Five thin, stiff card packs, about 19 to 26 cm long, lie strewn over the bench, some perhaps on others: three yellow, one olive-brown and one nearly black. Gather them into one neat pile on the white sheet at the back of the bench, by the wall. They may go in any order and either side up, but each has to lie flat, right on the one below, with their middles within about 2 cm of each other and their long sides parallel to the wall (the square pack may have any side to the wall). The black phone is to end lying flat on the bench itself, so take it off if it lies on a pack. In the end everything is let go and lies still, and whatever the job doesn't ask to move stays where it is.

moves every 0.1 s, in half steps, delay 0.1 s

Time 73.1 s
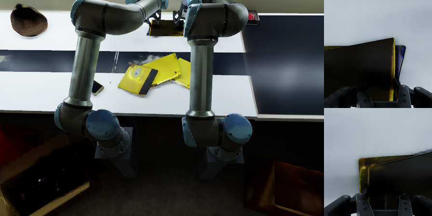C561 R525738532478598503403478512049 L485737536522598498403522507049

R508502497 L494498501
R512492499 L490492501
R514484501 L488484501
R514468499 L488464501
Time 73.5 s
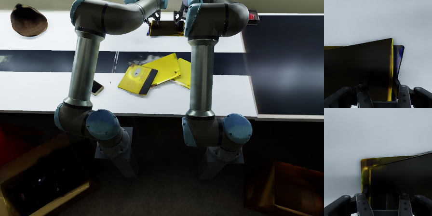C561 R526738532478597503403477511048 L484737536522597498403522507049

R512454501 L490446503
R514440501 L490434503
R514436501 L488432503
R510458501 L492452503
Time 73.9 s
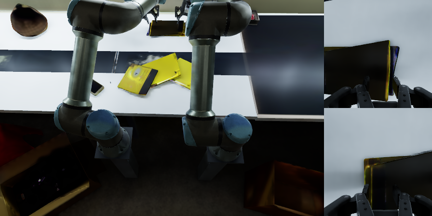C561 R528728531478597502403477511048 L482727536522597497403522507049

R504482502 L496476502
L500494500
L500494500
L500494500
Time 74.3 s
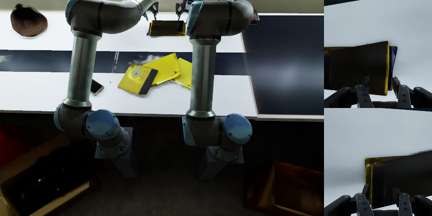C561 R529726531478597503403477511048 L482725536522597498403523507049

L500496502
hold
hold
hold
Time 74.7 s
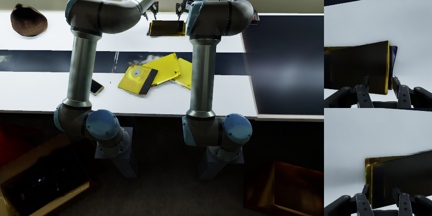C561 R529726531477597503403477511048 L482724536523597498403523507049

hold
L498500496500502500500
L493500487
L485498469500506500500
L478496452500506500500
L470496434500510500500
L465498419500510500500
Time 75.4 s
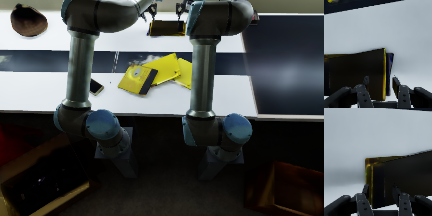C561 R529726531477597503403477511048 L479724530522597497403523510049

L458498405502512500500
L452500390502512500500
L449504376500512500500
L446508362500514500500
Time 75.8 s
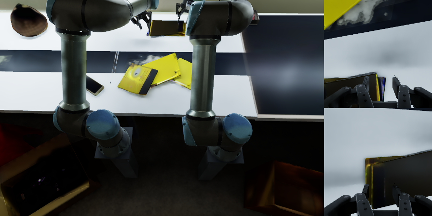C561 R529726531477597503403477511048 L471724512522597496404523518049

L443512354500514500500
L443516346500514500500
L444520344500514500500
L446522342500514500500
